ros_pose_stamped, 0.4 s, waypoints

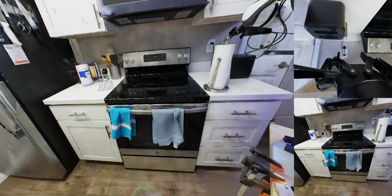R 461 -560 332, 54 -61 -58, 74 67 -1, 79. Camera 302 570 343, 64 -62 -45, -72 -69 -8
pose: {position: {x: 0.4606, y: -0.5596, z: 0.3324}, orientation: {x: 0.360, y: 0.812, z: -0.190, w: 0.418}}
gripper: {position: 0.0791}

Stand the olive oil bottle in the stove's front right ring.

pose: {position: {x: 0.5165, y: -0.6495, z: 0.2711}, orientation: {x: 0.369, y: 0.824, z: -0.176, w: 0.392}}
gripper: {position: 0.0785}
